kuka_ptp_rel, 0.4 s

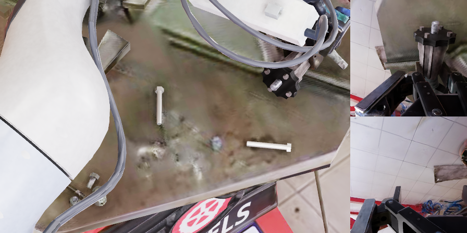R joints -1 -63 -9 -159 -5 126 -6, 351 -437 -99, 49 1 -87, 0 100 1, 88. L joints 10 24 -24 -50 -1 81 -8, 648 266 41, 9 -21 -97, 7 98 -20, 31. Camera 13 55 810, 50 31 -81, 53 -85 1

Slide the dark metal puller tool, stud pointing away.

L: PTP_REL {A1 2.20, A2 -0.35, A3 -1.10, A4 -2.07, A5 -2.53, A6 0.87, A7 11.34}
L: GRIP(0.0)
